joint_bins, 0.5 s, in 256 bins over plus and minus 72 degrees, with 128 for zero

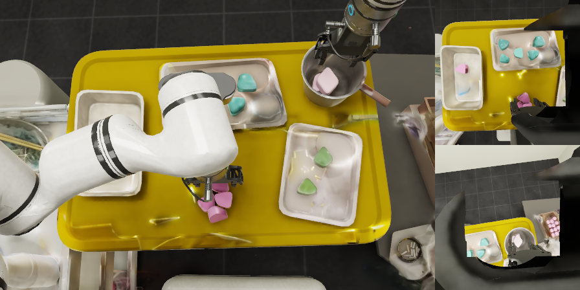R joints 82 92 -117 -29 -109 -87 208, 478 -160 104, 10 1 -99, -8 -100 -2, 44. L joints -66 -107 122 84 121 101 -252, 286 47 38, 1 0 -100, 0 -100 0, 56. Camera 164 4 700, 27 6 -96, 0 -100 -6

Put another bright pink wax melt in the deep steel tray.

128 128 128 128 128 128 128 181 131 125 132 125 131 123 130 229
